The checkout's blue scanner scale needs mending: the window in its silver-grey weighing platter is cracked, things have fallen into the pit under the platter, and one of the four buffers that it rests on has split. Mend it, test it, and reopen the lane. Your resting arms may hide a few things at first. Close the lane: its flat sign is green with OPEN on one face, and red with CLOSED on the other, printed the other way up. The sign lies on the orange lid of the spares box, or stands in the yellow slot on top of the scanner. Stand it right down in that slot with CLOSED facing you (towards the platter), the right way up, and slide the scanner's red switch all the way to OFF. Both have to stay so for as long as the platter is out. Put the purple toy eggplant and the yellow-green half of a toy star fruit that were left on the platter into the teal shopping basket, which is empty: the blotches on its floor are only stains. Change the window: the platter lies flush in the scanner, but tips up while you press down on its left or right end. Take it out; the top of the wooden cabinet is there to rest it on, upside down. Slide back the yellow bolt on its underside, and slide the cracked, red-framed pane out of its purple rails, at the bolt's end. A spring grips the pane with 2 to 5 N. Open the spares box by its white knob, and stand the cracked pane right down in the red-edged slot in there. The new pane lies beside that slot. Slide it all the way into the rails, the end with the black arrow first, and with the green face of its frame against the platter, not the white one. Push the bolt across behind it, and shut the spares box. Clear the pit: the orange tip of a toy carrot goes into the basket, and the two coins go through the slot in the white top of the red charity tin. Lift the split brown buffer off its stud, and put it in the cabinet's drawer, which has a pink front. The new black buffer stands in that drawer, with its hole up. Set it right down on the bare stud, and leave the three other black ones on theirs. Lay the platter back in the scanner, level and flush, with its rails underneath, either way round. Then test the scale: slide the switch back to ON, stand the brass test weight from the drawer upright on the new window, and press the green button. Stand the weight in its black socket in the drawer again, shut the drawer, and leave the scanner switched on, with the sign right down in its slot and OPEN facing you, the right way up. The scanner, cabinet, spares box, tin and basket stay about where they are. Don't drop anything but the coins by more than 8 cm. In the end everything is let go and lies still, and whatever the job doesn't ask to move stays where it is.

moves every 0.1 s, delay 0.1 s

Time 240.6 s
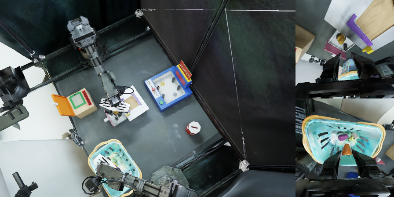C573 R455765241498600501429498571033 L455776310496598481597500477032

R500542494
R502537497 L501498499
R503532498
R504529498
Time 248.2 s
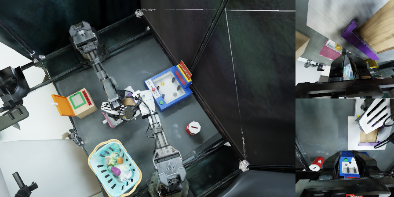C573 R496761316494600495443501582034 L454786308495598481597501477006

R517495533502503501500 L502498499
R517496532502502501500 L502498499
R517495536502502502500 L502498499
R521497540502503502500 L502498499
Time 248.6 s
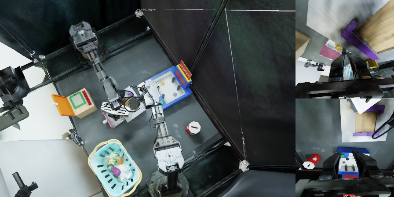C573 R501763326494600494444502583034 L454786308495598481597501477006

R518495532502503501500 L502498499
R518497531502502501500 L502498499
R517498534503502501500 L502498499
R520500539503503502500 L502498499
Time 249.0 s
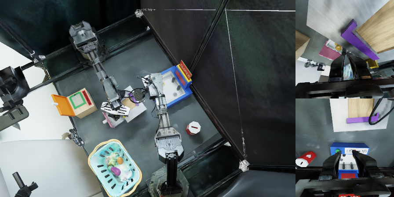C573 R506766337493600493447502585034 L454786308495598481597501477006

R518496530503502501500 L502498499
R516498526502502501500 L502498499
R513500524502502501500 L502498499
R512501523503502501500 L502498499
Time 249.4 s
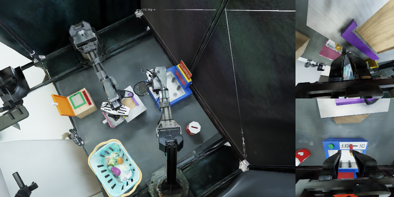C573 R511770346492599493449502586034 L454786308495598481597501477006

R512498520503501501500 L502498499
R511495517503501501500 L502498499
R509493515503501501500 L502498499
R508493512503501501500 L502498499
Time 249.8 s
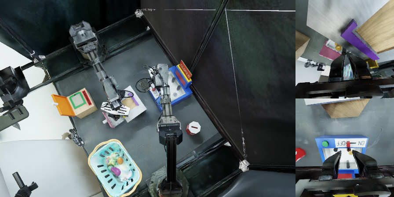C573 R513774350492599492450503586034 L454786308495598481597501477006

R507492511504501501500 L502498499
R507492510504501501500 L502498499
R508492510504501501500 L502498499
R508492510503501501500 L502498499
